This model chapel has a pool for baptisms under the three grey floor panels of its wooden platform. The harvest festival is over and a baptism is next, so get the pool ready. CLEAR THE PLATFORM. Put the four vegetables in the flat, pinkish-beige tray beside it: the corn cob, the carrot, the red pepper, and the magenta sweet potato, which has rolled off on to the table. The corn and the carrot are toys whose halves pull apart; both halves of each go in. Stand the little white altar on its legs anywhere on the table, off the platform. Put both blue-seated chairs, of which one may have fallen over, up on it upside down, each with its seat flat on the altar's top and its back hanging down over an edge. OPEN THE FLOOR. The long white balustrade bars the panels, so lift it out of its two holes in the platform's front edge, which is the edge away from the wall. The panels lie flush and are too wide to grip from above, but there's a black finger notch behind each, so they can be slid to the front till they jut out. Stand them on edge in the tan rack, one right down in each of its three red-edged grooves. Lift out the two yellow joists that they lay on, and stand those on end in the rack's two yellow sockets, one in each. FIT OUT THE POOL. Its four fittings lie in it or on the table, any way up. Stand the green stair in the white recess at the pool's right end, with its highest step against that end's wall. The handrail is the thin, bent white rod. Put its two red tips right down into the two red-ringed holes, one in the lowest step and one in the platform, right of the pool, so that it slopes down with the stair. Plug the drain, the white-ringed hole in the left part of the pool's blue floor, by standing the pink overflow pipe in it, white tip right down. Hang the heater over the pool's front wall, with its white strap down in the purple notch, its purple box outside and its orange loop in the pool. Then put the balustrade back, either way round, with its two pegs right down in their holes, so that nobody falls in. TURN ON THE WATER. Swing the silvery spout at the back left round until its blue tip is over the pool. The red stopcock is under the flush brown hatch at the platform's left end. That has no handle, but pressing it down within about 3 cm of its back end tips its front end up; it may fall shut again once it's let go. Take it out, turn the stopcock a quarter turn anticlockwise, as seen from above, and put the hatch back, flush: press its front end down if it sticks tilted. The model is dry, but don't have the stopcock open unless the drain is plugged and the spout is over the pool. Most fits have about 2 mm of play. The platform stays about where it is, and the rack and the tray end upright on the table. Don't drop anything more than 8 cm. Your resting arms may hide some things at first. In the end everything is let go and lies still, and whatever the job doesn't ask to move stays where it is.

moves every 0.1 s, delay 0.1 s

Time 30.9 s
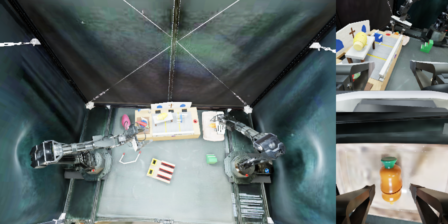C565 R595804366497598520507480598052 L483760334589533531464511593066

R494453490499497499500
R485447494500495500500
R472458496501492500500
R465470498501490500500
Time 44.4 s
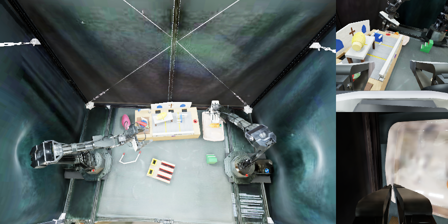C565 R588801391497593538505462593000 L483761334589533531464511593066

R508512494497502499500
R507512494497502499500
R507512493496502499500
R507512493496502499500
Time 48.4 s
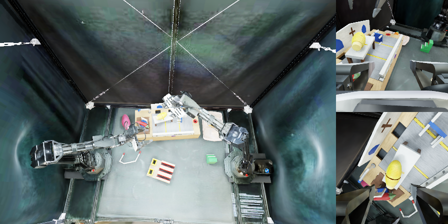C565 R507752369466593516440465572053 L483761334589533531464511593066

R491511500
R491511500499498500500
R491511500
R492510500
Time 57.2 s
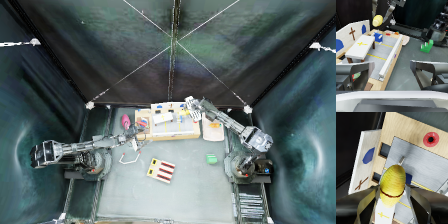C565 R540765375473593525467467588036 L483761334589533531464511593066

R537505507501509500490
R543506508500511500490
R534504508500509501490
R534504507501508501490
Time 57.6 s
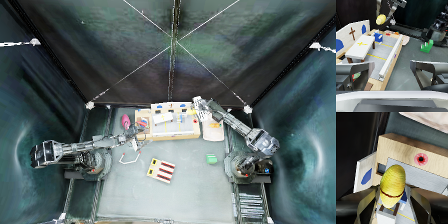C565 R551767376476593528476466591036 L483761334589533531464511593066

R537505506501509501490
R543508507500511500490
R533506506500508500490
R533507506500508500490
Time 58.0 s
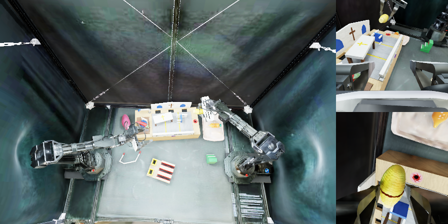C565 R563769378478593531485466593036 L483761334589533531464511593066

R536508506500509500490
R542510508500511500490
R533507507500508500490
R530512507500507500490
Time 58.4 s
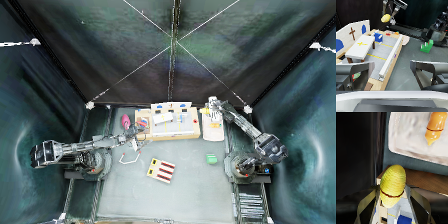C565 R575772380482593533494466594036 L483761334589533531464511593066

R532518508500508500490
R537523510500509500490
R528517508500507500490
R518523509500504500490
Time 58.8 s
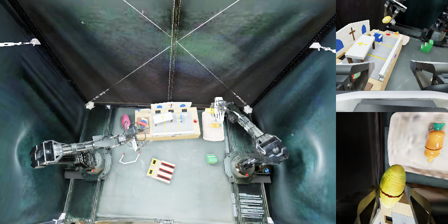C565 R585777383485593535503466594036 L483761334589533531464511593066

R511532511
R512541514499502500490
R510532510498503500490
R507531508
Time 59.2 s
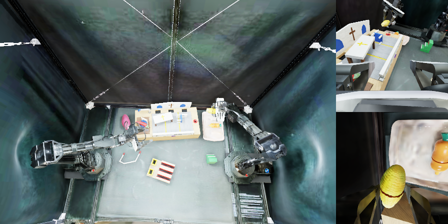C565 R588785387485592536506464593036 L483761334589533531464511593066

R504533505
R504533505
R504529504
R504520502
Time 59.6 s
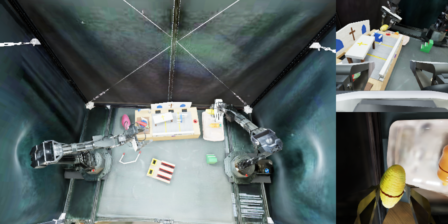C565 R588794389485592536507465593036 L483761334589533531464511593066

R505517500
R505517499
R504517499
R505517498
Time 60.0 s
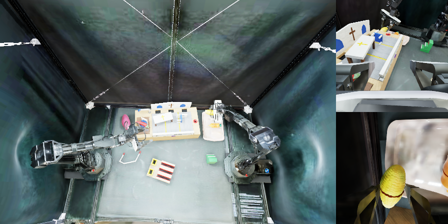C565 R588798390485592536507465593036 L483761334589533531464511593066

R505515498
R505515498
R505515498
R505514498
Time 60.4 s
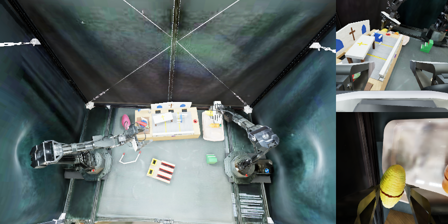C565 R588802390485592536507465593036 L483761334589534531464511593066

R504510499
R504508499
R505506498
R505506498
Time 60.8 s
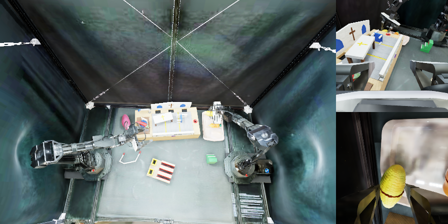C565 R589803390485592536507465593036 L483761334589534531464511593066

R504506498
R504506498
R505506498
R505505499
R504505499
R504505499
R505506498
R505506498
R504505499
R506507498
R508510497
R508509498499500499519
R507508498499501499519
R506507498498501499516
R505507497
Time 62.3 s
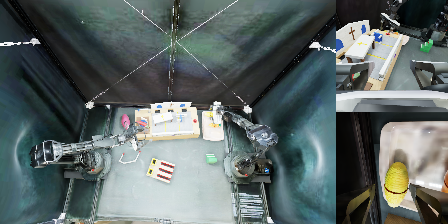C565 R589804390485592536506464593052 L483761334589534531464511593066

R505507497
R505506498
R505506498
R506492494 L490500505497497504500
R508478489 L481499511494493507500
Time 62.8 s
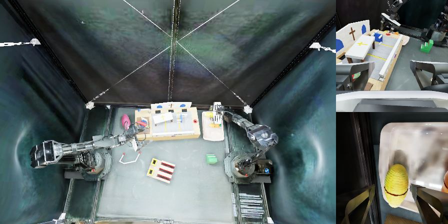C565 R589804389485592536506465593053 L482761334589535531464511593066

R508470488 L478496514494492507500
R507465490 L479494515494492507500
R506464491 L479493514494493507500
R504459494 L478494515493493507500
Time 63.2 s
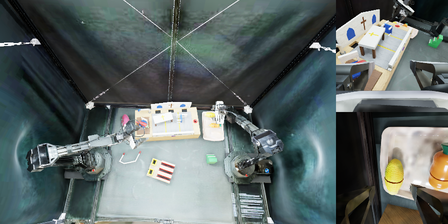C565 R591794385486593534505466594053 L475762338581546536454513588066

R502469499 L485494510493495503500
R501468500 L486494510493494503500
R500464499 L484494510493493505500
R500456498501500500500 L480494513493492507500
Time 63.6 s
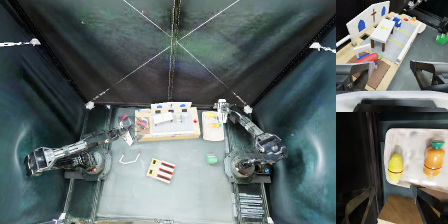C565 R591783383486593534506467594053 L468761341575555537447516583066

R500468499 L485494511496494505500
R494468498503496499500 L484494512496494505500
R488466496504493497500 L480495513495493507500
R485461495505491497500 L478494515494492507500
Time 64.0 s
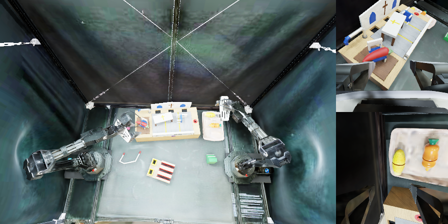C565 R591772382486593535504465594053 L462761345567563538439517578066

R479470494506487495500 L473494517492490509500
R475479494508484493500 L469493518490489511500
R470487493509481491500 L466493520489487512500
R469492493510480491500 L465494521489487512500
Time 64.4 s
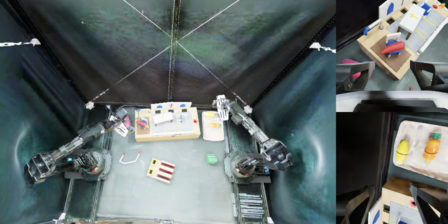C565 R584763380487591539487460591053 L452760350554575539429517568066

R470495494510480491500 L464495521489487513500
R470497494510480491500 L464495521489487513500
R470498494509480491500 L464495520489487513500
R470500494509480491500 L464495520489488512500
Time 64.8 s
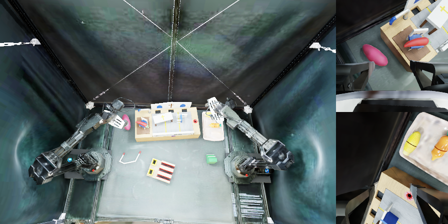C565 R573761377486588546462452579053 L439759357535587534417513554066

R470503493508480490495 L464495520489488512500
R470502494508480490495 L463495521489487513500
R470504494508480490500 L476496514493492509500
R469502495509480491500 L489496507497496504500
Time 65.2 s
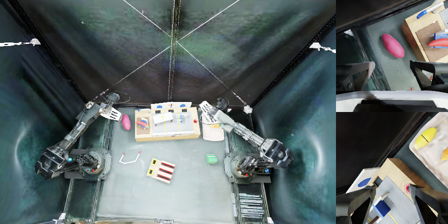C565 R563761374483585551439451562049 L427758363517595525409506540066

R468500495509480491500 L498497502
R467499494509481491500 L500497502
R467500495509481491500 L500497502
R467500494509480491500 L500497502
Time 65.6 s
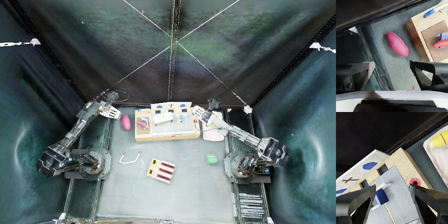C565 R553761372479581555422453541049 L425758364515596524408505538066

R467499495509480491500 L500497502
R467499495509481491500 L500497502
R467499494510481491495 L500497502
R466499493510480491495 L500497502
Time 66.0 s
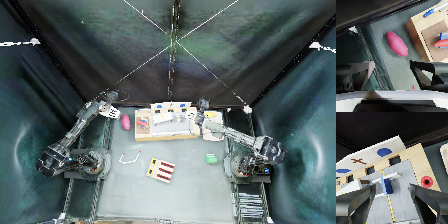C565 R542761369475578557410459516048 L425758364515596524408504538066

R467499493509480491500 L500497502
R467499494509481491500 L500497502
R467499494509481492500 L499498501
R467499493509481492500
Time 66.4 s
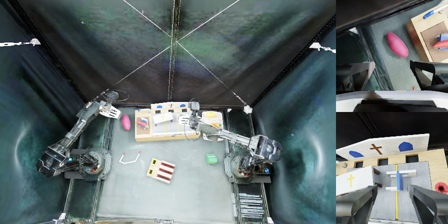C565 R532761366469575558405469490045 L426757364515596524408505538066

R466498493509480492500
R466499493509480492500
R466498493509481492500
R466497493509481492500
